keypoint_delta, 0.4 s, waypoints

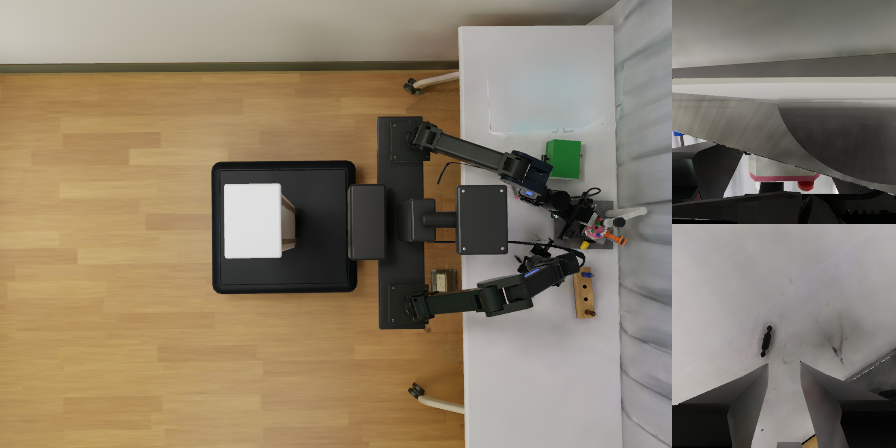R 627 1910 -65, 4 99 17, 54 -16 83, 27. L 839 1927 30, 86 14 -49, 50 -1 87, 68. Camera 1983, 2 100 2, 100 -2 0

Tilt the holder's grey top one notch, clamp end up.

R495518513482497481494510460 L500499499491498483509498516
